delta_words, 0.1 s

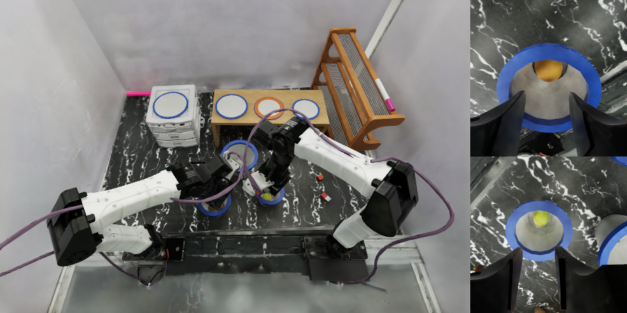R 97 689 296, -27 92 -30, -76 -2 65, 37. L -86 739 272, 23 93 30, 78 1 -63, 47. Camera 846, -2 86 51, 100 2 0

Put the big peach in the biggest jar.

R open 1 L left 13 up 45 tipaway 1 cw 2 tipright 1 open 39
